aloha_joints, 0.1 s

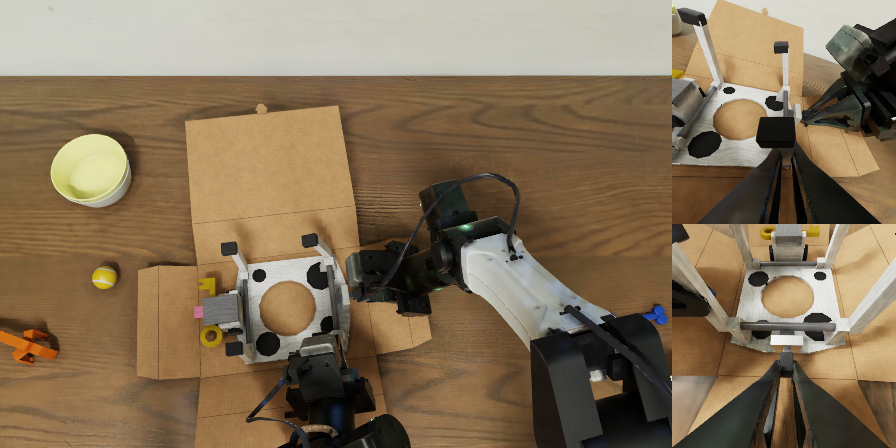R joints 15 119 75 -39 -44 -82, 347 -39 37, -10 70 -71, 99 14 -1, 12. L joints -66 97 34 15 -54 -60, 266 8 70, 90 0 -43, 12 -96 26, 10. Camera 151 3 818, 37 0 -93, 1 -100 0
[-1.150, 1.694, 0.600, 0.259, -0.943, -1.044, 0.11, 0.256, 2.078, 1.309, -0.685, -0.774, -1.436, 0.13]

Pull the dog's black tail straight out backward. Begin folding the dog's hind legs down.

[-1.146, 1.676, 0.601, 0.285, -0.889, -1.076, 0.03, 0.258, 2.073, 1.294, -0.666, -0.797, -1.443, 0.06]
